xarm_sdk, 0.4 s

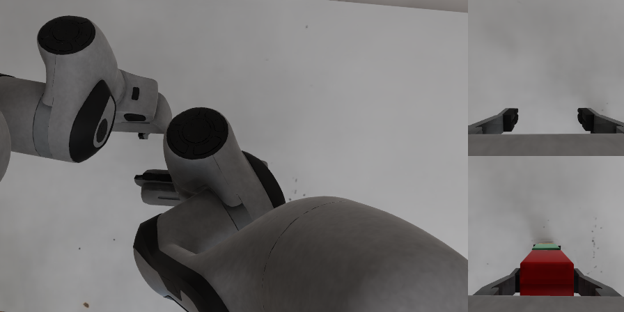R 365 -9 129, 0 -1 -100, -2 -100 1, 48. L 493 163 118, 0 0 -100, -1 -100 0, 77. Camera 140 -59 898, 38 2 -93, 5 -100 0
right.set_servo_cartesian([364.5, -9.3, 128.9, 179.6, 0.0, -1.3])
right.set_gripper_position(518)
left.set_servo_cartesian([493.2, 163.1, 117.9, 180.0, 0.2, -0.4])
left.set_gripper_position(837)

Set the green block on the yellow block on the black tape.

right.set_servo_cartesian([365.1, -10.0, 127.5, 179.7, -0.1, -1.3])
right.set_gripper_position(850)
left.set_servo_cartesian([493.2, 163.0, 118.0, 180.0, 0.2, -0.4])
left.set_gripper_position(850)
